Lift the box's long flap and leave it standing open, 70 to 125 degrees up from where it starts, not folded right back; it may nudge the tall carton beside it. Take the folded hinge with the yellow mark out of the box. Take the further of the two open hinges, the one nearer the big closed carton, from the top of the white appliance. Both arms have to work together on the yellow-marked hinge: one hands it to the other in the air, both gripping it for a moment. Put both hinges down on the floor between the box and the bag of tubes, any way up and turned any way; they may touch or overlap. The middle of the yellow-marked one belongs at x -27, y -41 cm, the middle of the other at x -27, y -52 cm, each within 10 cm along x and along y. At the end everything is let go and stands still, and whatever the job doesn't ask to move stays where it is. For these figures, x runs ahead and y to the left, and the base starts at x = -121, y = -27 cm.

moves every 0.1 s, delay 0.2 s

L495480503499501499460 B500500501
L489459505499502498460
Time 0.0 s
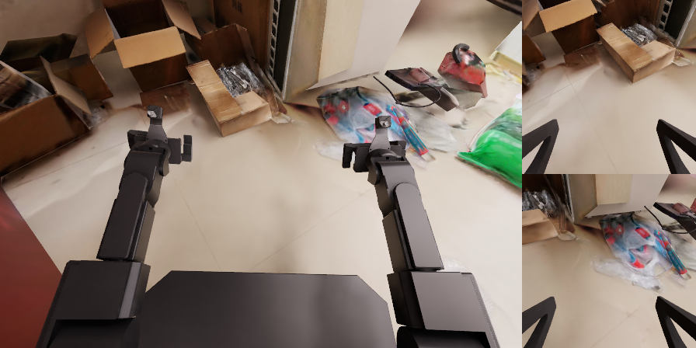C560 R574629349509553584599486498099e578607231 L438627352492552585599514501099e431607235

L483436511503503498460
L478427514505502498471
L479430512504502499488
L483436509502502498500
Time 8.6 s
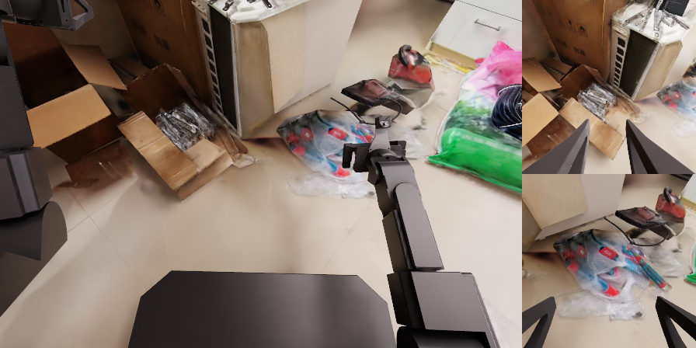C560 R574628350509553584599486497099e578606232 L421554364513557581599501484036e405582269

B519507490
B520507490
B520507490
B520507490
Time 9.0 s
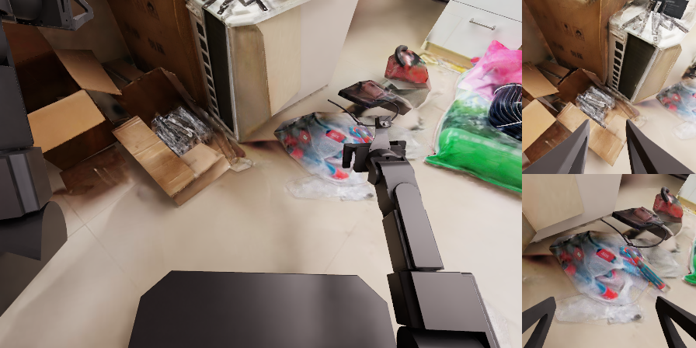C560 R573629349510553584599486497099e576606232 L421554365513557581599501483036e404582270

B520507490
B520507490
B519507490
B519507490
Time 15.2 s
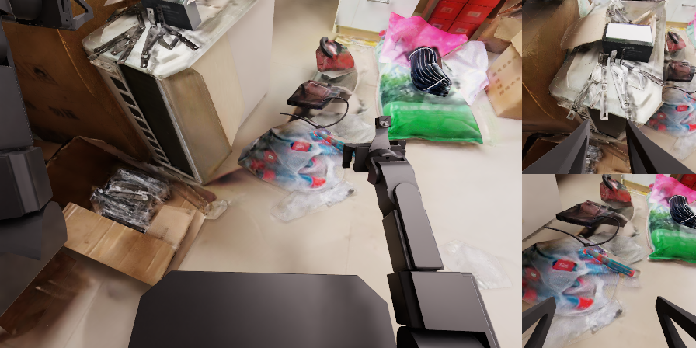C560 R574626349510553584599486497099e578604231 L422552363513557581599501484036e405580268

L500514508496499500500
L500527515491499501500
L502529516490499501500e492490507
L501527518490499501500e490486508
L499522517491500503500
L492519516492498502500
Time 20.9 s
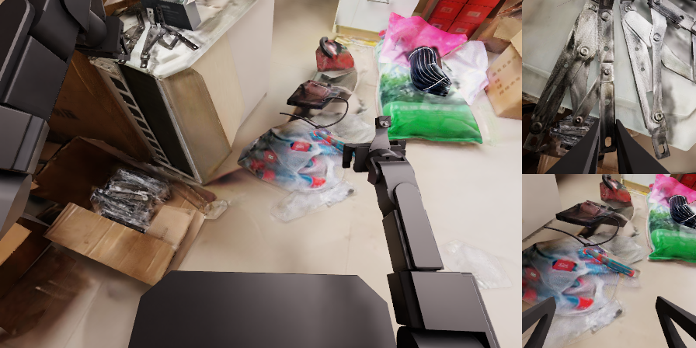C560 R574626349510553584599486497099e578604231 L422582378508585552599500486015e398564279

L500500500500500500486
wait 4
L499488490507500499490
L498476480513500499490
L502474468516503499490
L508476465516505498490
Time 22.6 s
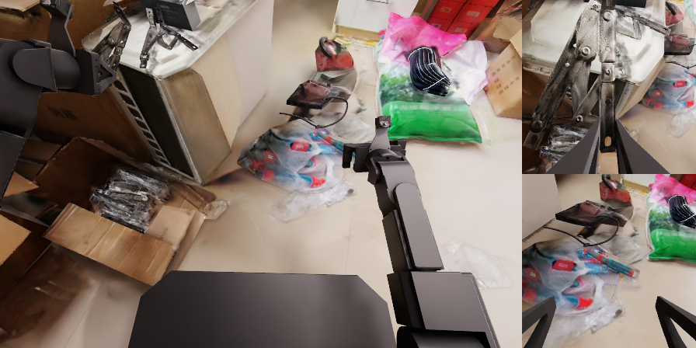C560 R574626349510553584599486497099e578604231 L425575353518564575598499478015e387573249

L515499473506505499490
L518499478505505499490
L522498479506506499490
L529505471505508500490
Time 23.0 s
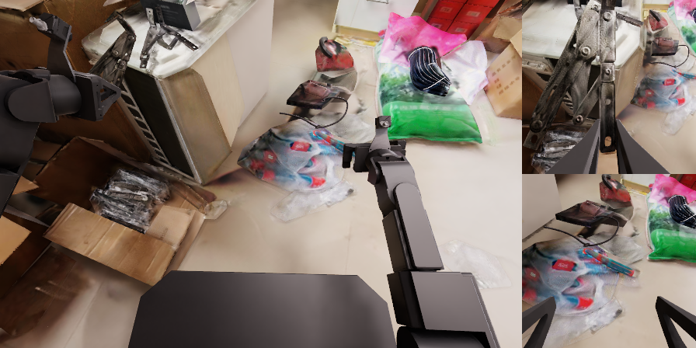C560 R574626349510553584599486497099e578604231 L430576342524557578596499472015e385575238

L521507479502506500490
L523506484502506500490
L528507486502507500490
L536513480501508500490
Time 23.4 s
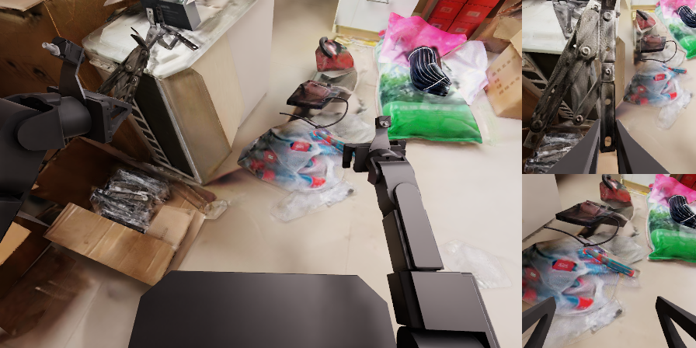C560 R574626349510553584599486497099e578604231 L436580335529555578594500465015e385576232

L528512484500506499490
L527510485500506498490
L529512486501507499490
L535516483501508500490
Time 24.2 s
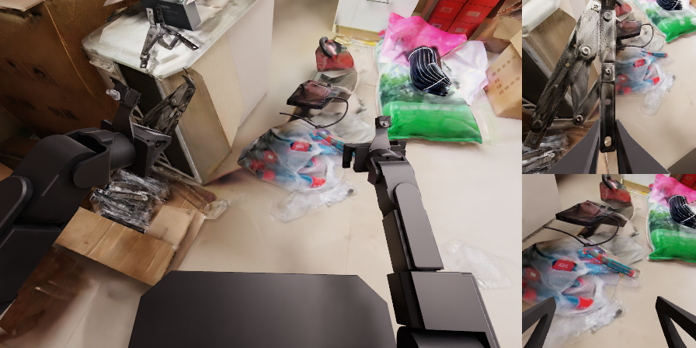C560 R574626349510553584599486497099e578604231 L453592326540558571587501450015e389581230

L522517491499505499490
L516522493497504500490
L518526495498505501490
L523533494497506501490e515513501
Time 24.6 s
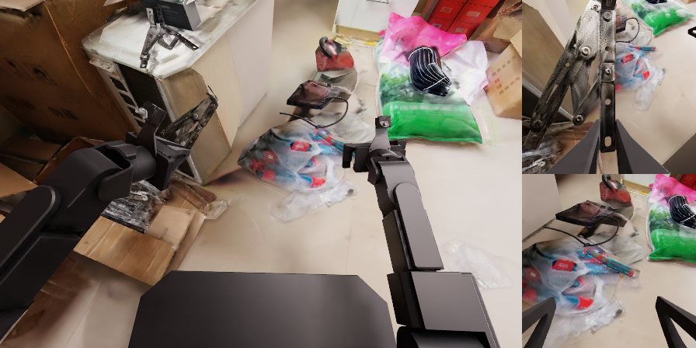C560 R574626349510553584599486497099e578604231 L462598322546559566582502442015e392583230

L518522495498504499490
L514521499499503500490
L514528499499505502490
L518535500497506501490
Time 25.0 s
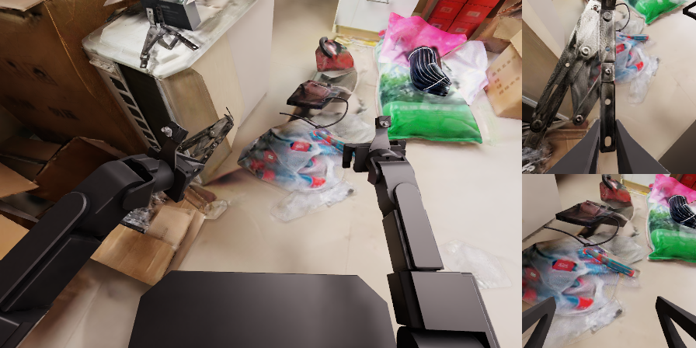C560 R574626349510553584599486497099e578604231 L467609320549563561577502437015e395585231

L514522502498503500490
L511519506500503501490
L514523506500505502490
L517531506498505502490
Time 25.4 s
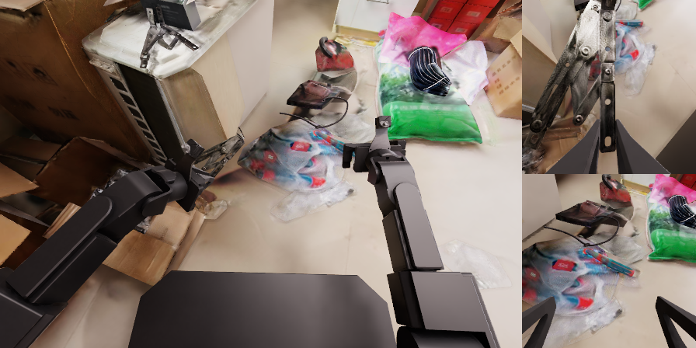C560 R574626349510553584599486497099e578604231 L471621319550566555573502432015e397587233

L513521504499503500490
L513521503499503501490
L514525505500505502490
L519531507499506501490
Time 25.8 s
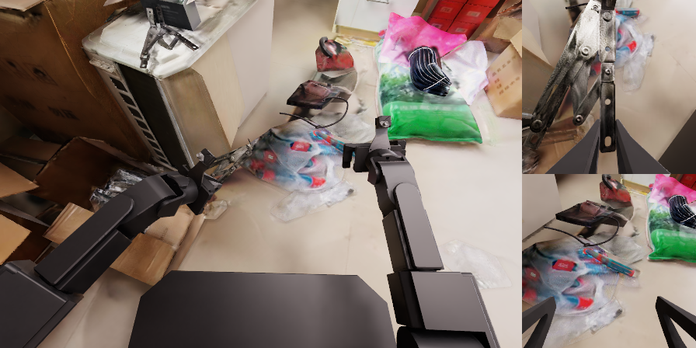C560 R574626349510553584599486497099e578604231 L475632320551570551569502428015e400589237

L513522504498503501490
L511522504498503501490
L516524505500505501490
L519531507499506502490
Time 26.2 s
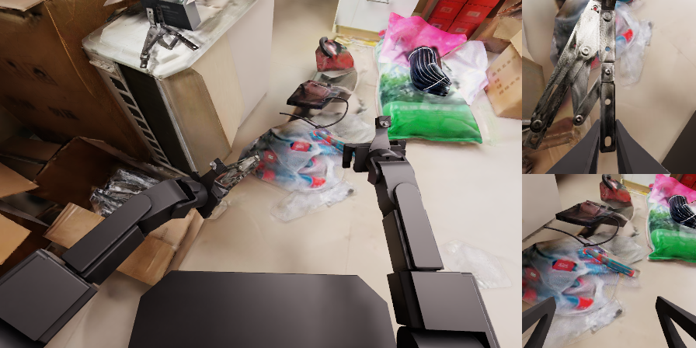C560 R574626349510553584599486497099e578604231 L478643321552573545564503423015e404590242

L516521503498504501490
L513522503498503501490
L515526504499505501490
L519532507498505502490
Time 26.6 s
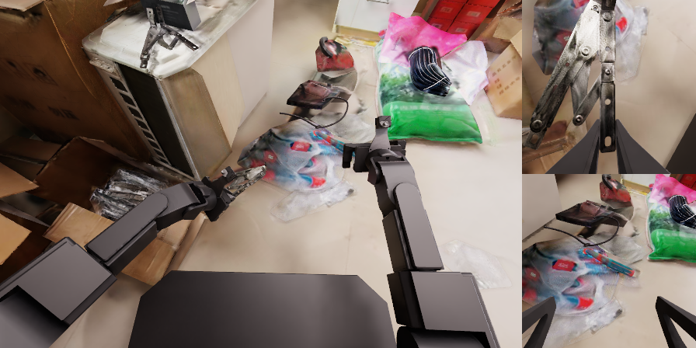C560 R574626349510553584599486497099e578604231 L482653321552575540559502419015e409592247

L516521504499503501490
L514521503499504501490
L515526504499506502490
L520533507498506503490
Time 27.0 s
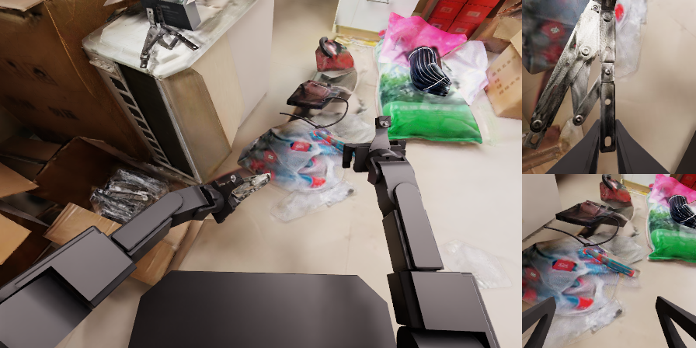C560 R574626349510553584599486497099e578604231 L485664322552578536554502416015e415593254

L517520505498503501490
L515522502498503501490
L515528502499505501490
L518535504497506503490
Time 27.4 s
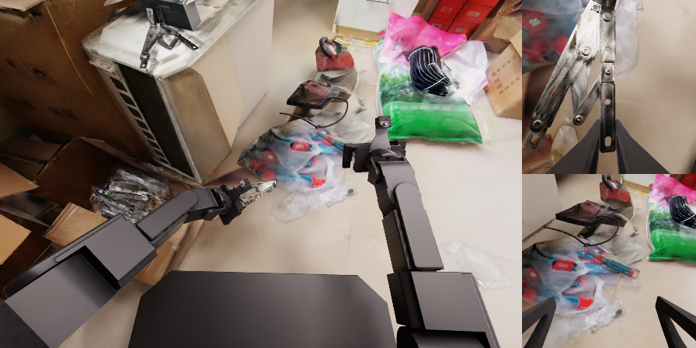C560 R574626349510553584599486497099e578604231 L489675323551580531549502413015e422593261

L516521503498504502490
L514522503498504502490
L515529502498505502490
L516537504496505505490
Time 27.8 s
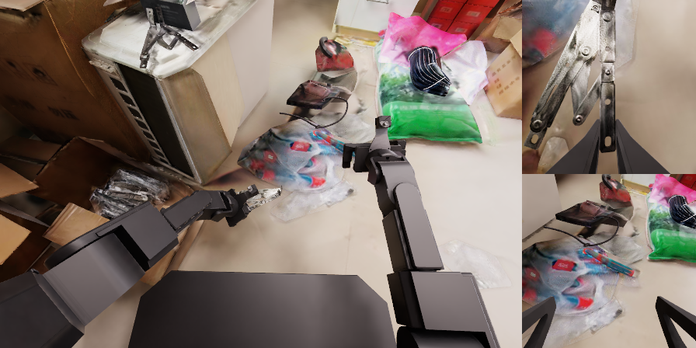C560 R574626349510553584599486497099e578604231 L493685324551582525543501410015e433592270

L519523502497504504490
R499500503503500500500 L512518502e547494524
R500510502 L508521500e541498520
R500509500 L505518497497500502490
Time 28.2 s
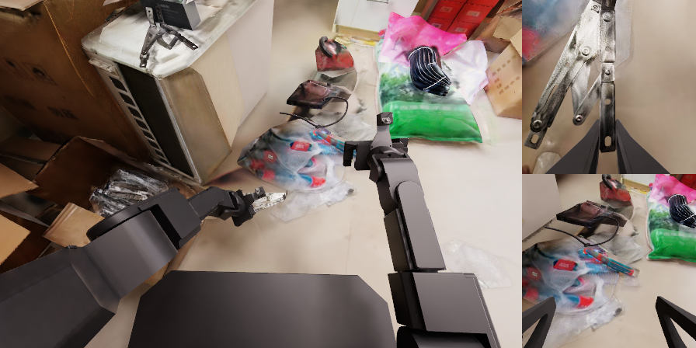C560 R573623348510553584599486497099e578604231 L497692325550584521537500407015e446589278

R501505500 L505513498
R501503501 L509508501500502500490
R500500502 L509508502
L510506503
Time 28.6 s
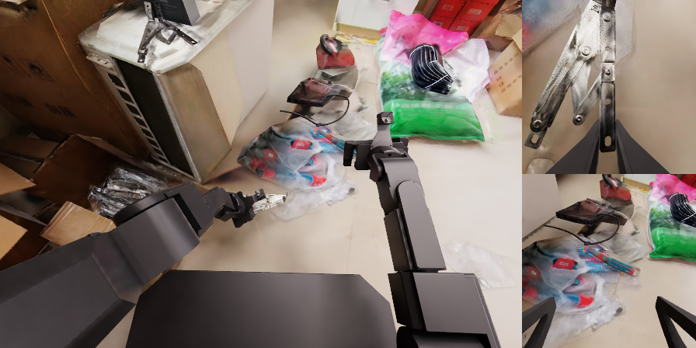C560 R572626346509554584599486498099e578607229 L496698322548585520538500408015e454590280

R501497503 L511506503
R501497503 L512507502
R502496503 L510507502
R502496504 L508508502
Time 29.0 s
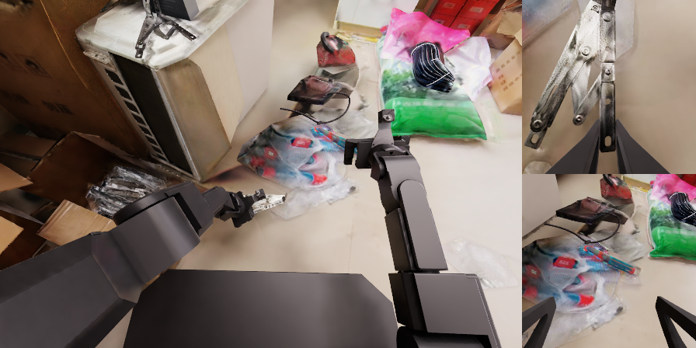C560 R572622349510555583599486498099e578605232 L496696326548586519537500407015e455588284

R502496504 L504509501
R503496504 L506508501
R503495503 L506509500
R503495503 L506509500e498513498
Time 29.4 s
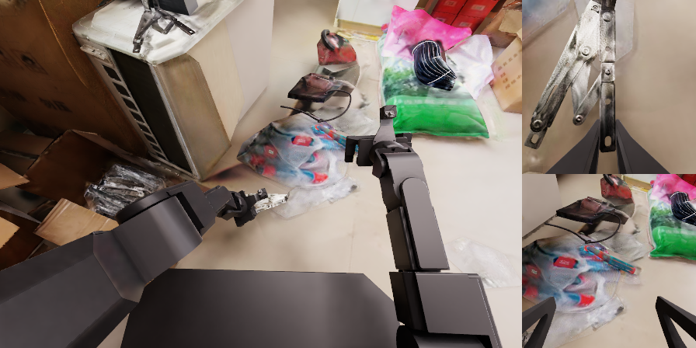C560 R572621348510554583599487497099e577607231 L498697325549585519536500407015e455589283

R503495503 L504508501e511504505
R504495504 L506507500
R504496503 L503509500
R504495503 L502510499
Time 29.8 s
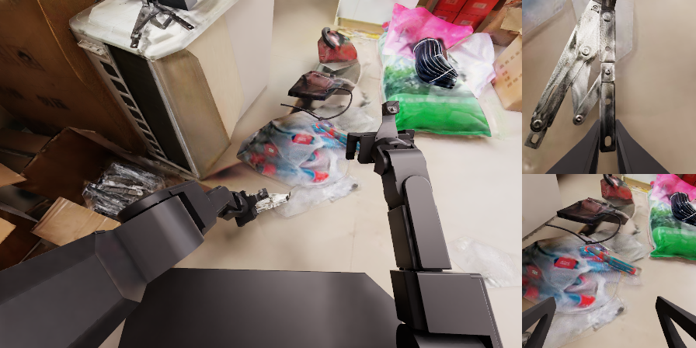C560 R572618349509554583599487498099e578607233 L500697326550585519537500407015e457589284

R504494504 L503510500
R504496503 L503512500
R504496503 L503510500
R504496503 L505510500
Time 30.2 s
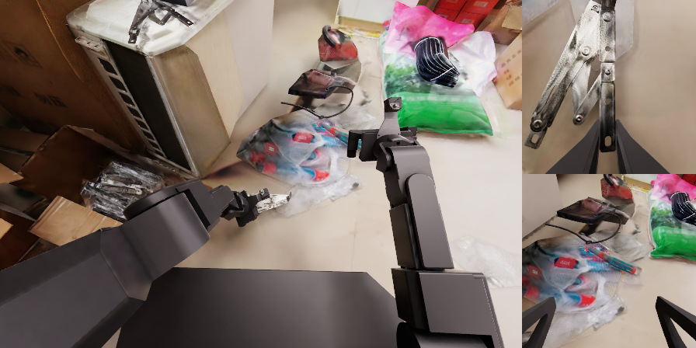C561 R572615345511555583599487496099e576606230 L499696324549585518535499406015e458587283

R503497503 L505509500
R504496503 L505511499
R504495503 L504510500
R504495503 L504509500
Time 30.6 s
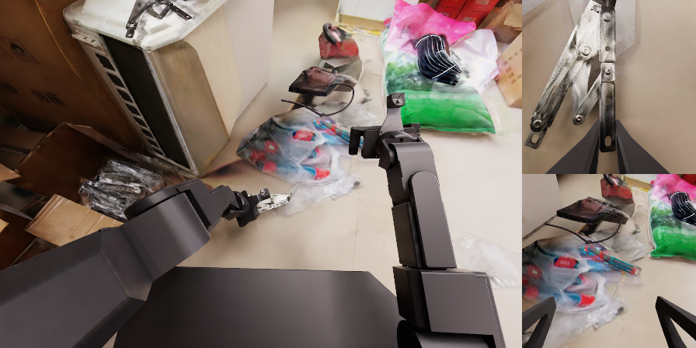C559 R576611348509555583599487498099e583604233 L505694324549585519537499407015e463585283

R504496503 L504509499
R504496503 L505509500
R504495503 L505509500
R503494504 L504510499
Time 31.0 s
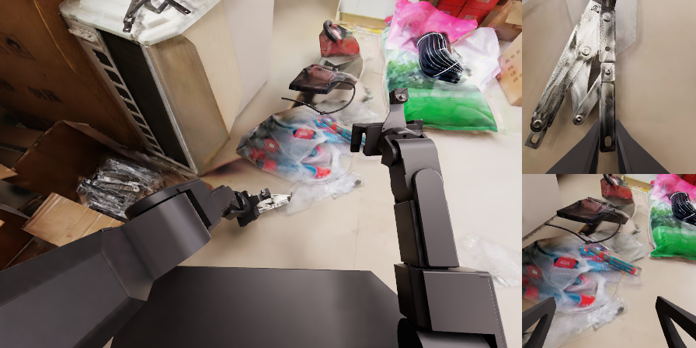C559 R575609351508555583599487499099e583604236 L504694327549585519537500407015e463586285

R503496503 L504509500
R503496502 L503506500
R504496502 L503504500
R504495502 L503502499
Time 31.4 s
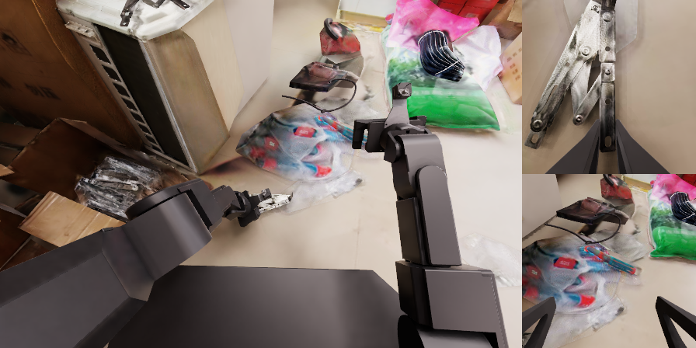C560 R573607348510554583599487497099e579605234 L502696325549585518536500407015e460587284

R504495502 L502501499e497504498
R503495502 L502502499
R503495502 L501502498
R504494502 L499503497
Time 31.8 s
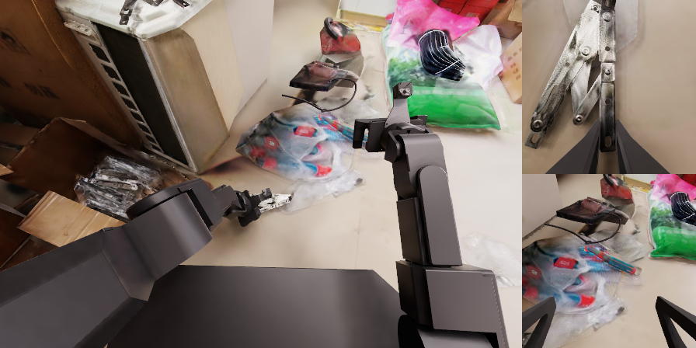C560 R573607348510554583599487497099e579605234 L502696325549585518535500406015e460587284

R503495502 L500502498
R502498501 L500503498
L499503497
L500502498
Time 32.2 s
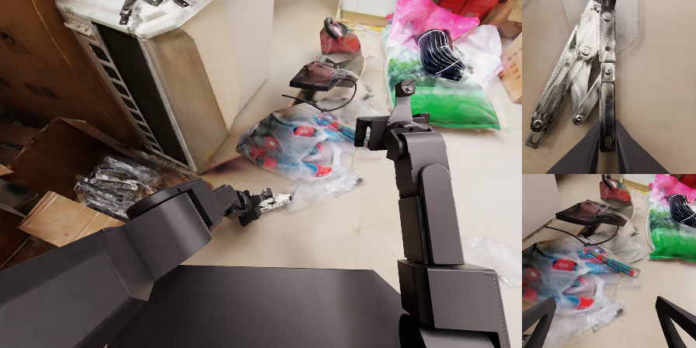C560 R574605348510553584599487497099e580605234 L503695325549585518535500406015e460587284

L501502498
L500502498
L500502498499501500540
L499503498499500500540
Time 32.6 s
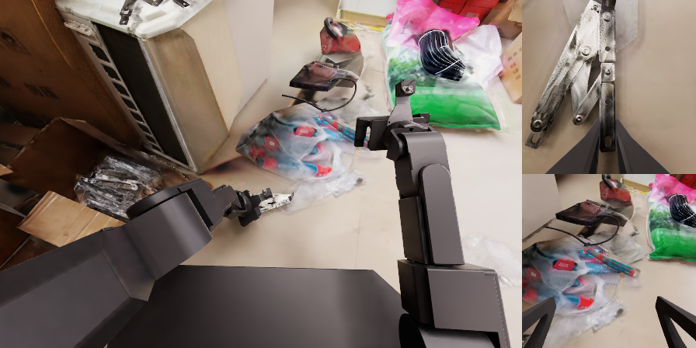C560 R574605348510553584599487497099e580605234 L502696325549585518535500406015e460587284

L499502499500500500540
L500503498500500500529
L500504496499500500515
L500504496499500501507
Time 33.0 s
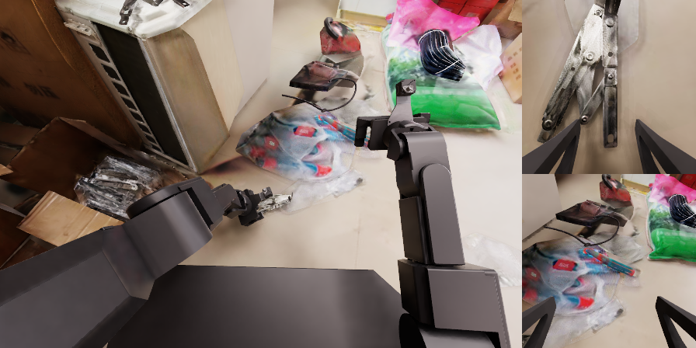C559 R576604352509553584599487498099e584604238 L506694329549585519536500407059e464585287

L500504497
L500503497
L501502497
L502502497e501502499
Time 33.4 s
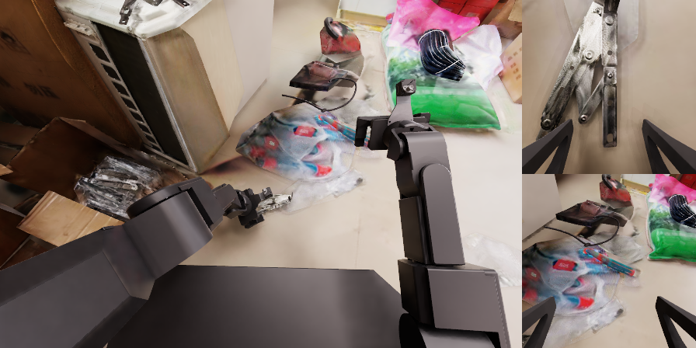C559 R576604352509553584599487498099e584604238 L505694328548586519536500407070e464585287

L500504495e504500500
L484494485500508507500
L485469491
L482451490500492498500e404537430
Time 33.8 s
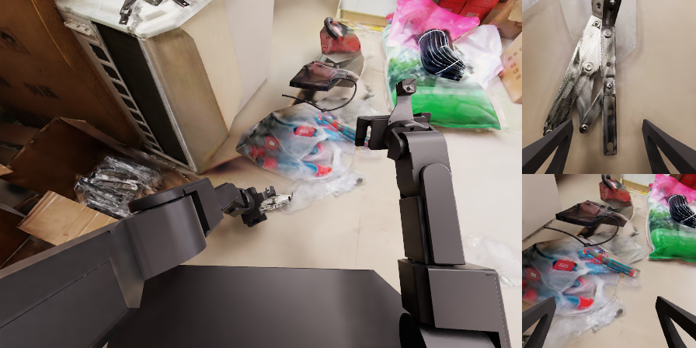C559 R577604352509553584599487498099e584604238 L507693329547586519535501406070e462586286

L480442487500486500500e418537419
L480437491501479501500e436534417
L472435498503476504500e450526424
L464435504504474505500e460519434
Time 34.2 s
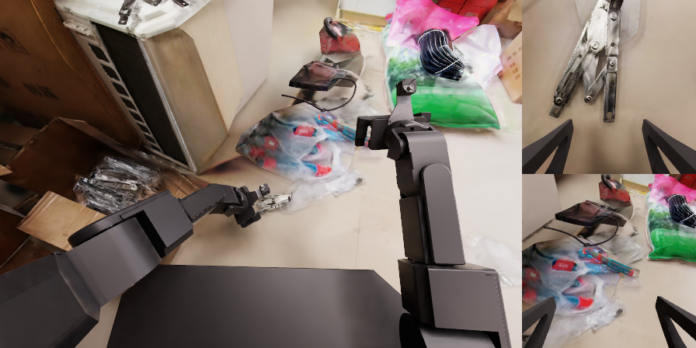C559 R577604352509553584599487498099e584604238 L502686326542589518543498410070e441592275

L459442502503474505500
L470453496502478503500
L482463493502482502500
L481471494501483503500
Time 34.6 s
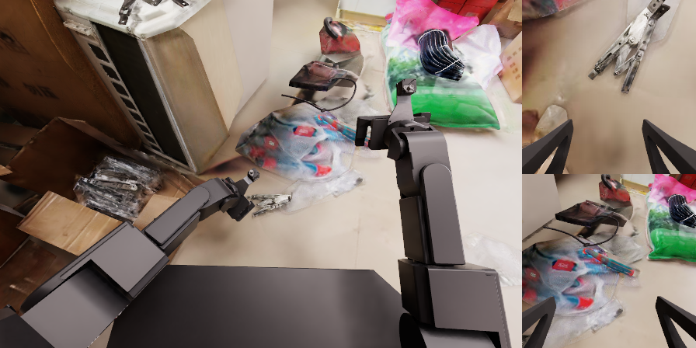C559 R577604352509553584599487498099e584604238 L490667327524592530569506428070e430599256

L477476493500483504500
L474481492499483505500
L474483493500483505500
L473487492500482505500
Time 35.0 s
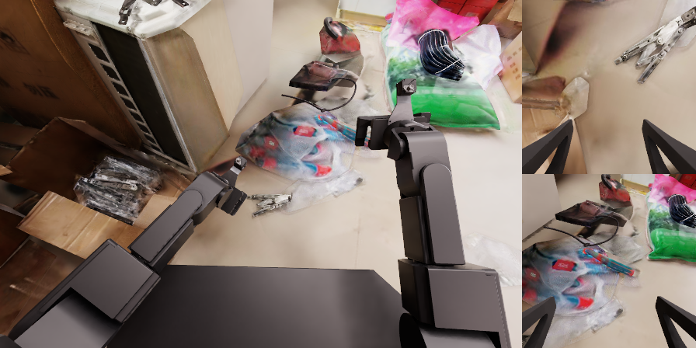C559 R577604352509553584599487498099e584604238 L481656326509593535584511448070e428601248

L472491491499482504500
L473495491499483504500
L471497491499482505500
L470500491498482504500
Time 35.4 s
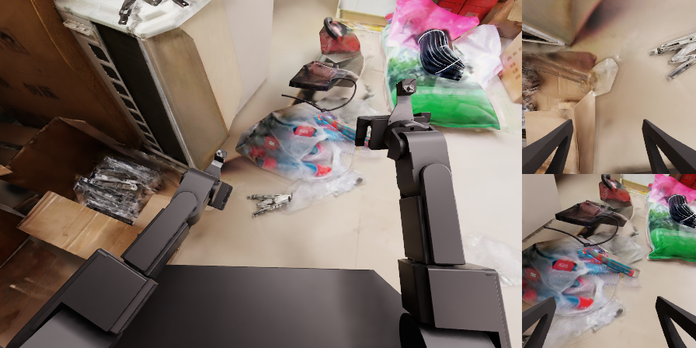C559 R577604352509553584599487498099e584604238 L468650325491593535594520471070e428602244

L470503490498482504500
L467505490498482505500e508505489
L466509488497482505500
L465514486496480505500
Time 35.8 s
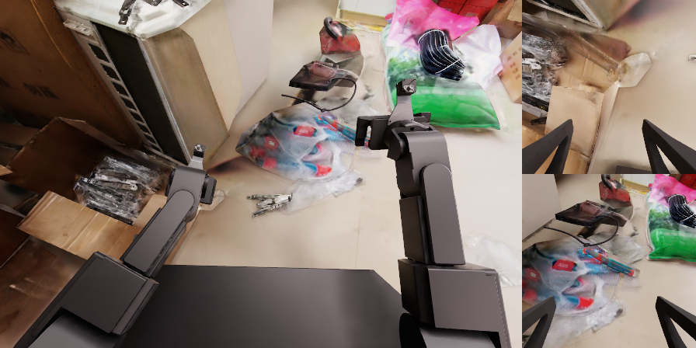C559 R577604352509553584599487498099e584604238 L455647325475592532596527495070e430602242

L463514486496481506500
L464513488496481505500
L464511490497481505500
L464509493497481506500
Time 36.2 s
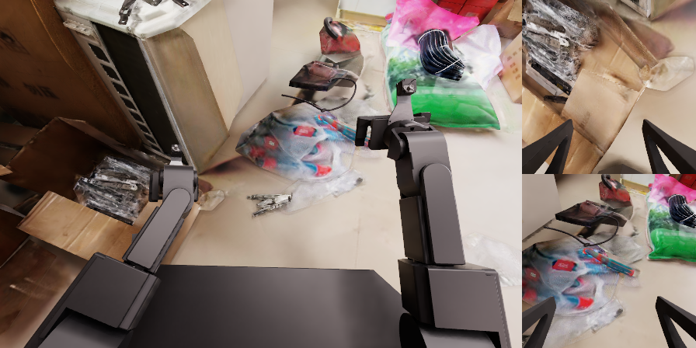C559 R577604352509553584599487498099e584604238 L442649323461590522592535520070e432603241

L464507495497482506500e511503506
L464508494497482506500e513503506
L466510490497480504500
L465510491497480505500
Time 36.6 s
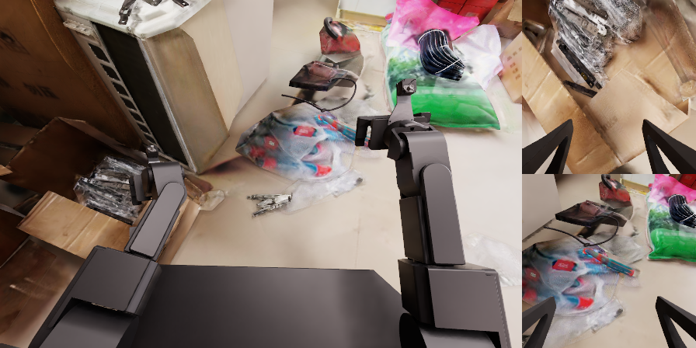C559 R577604352509553584599487498099e584604238 L427650321449586509580543541070e434603243

L463508493497481506500
L464508493497481505500e508498517
L463509490497481505500e509498518
L470512489497481503500
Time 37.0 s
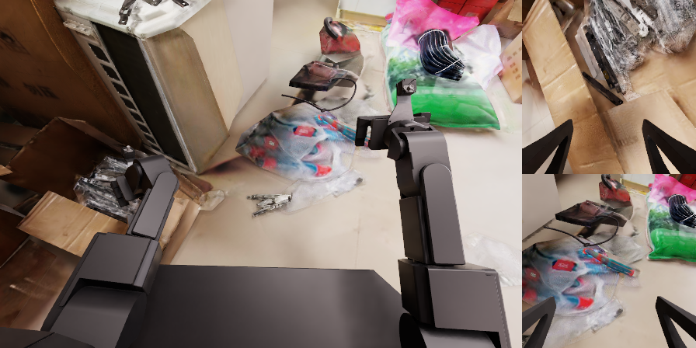C559 R577604352509553584599487498099e584604238 L414651320442581494563550560070e436603249

L474510491496485504500
L477508492497488503500
L484506492498493502500e504498508
L486506492497494501500e506500506
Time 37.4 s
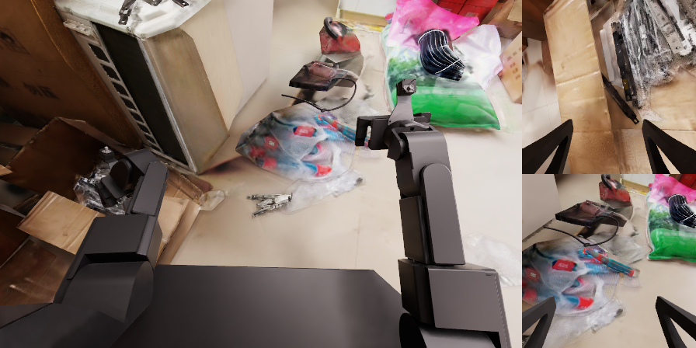C559 R577604352509553584599487498099e584604238 L403652319440578480545553572070e438601256

L488507492498492500500
L492507496499493501500
L493506495499494501500
L493507492498495500500
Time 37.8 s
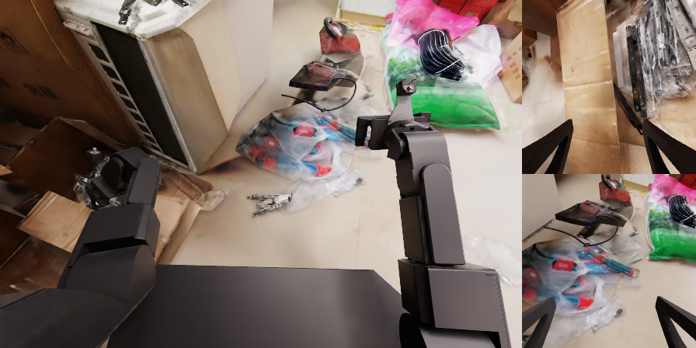C559 R577604352509553584599487498099e584604238 L397652318439575474537556575070e438600260

L491506493498495500500
L489505494498495501500e502497508
L490504495499495501500e504498508
L495505494499496499500
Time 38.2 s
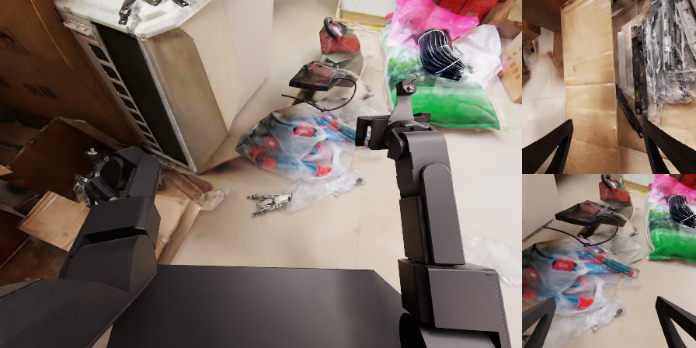C559 R577604352509553584599487498099e584604238 L395653318440574470532557576070e438598263

L501507494
L501506494
L501506495
L501505495
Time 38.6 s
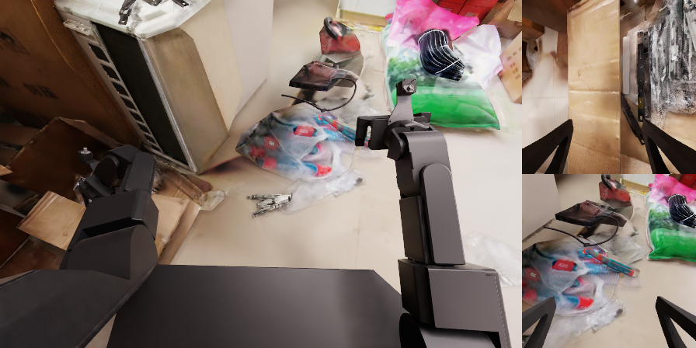C559 R577604352509553584599487498099e584604238 L392653317440573468528557577070e439597265

L501506495
L501505495
L501505495
L501505496
L500505496
L501505495
L501504496
L501504496
L501504496
L500504496
L500504496
L500504496
L500504496
L500504497
L500503497
L501503497
L500503498
L500502499
L501503498
L500503497
L500503498
L500502499
L500502498
L500503498
L500503498
L500503498
L497517495
L493530492
L493538486497499498500
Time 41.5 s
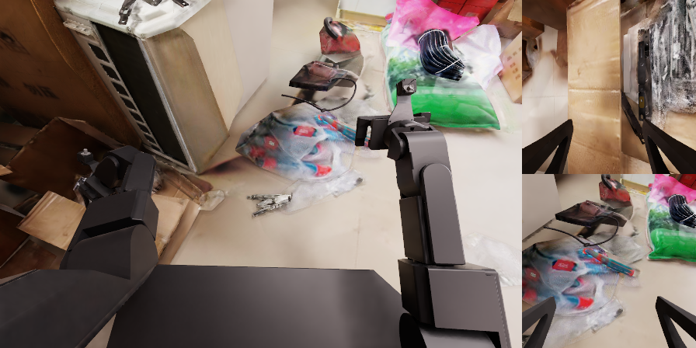C559 R577604352509553584599487498099e584604238 L392654317440573469528557577070e439597266

L490536486497499498500
L486526481497499498500
L478515475497498499500
L472502474500498501500
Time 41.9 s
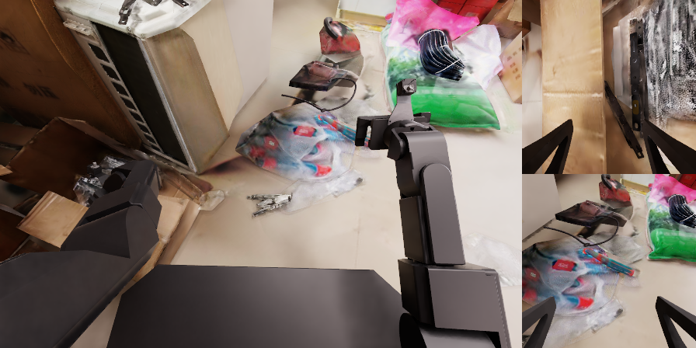C559 R577604352509553584599487498099e584604238 L391667315440574470531556577070e439595269

L473497471502498500500
L474477481506500502500
L478460493510500502500
L480451500515500503500
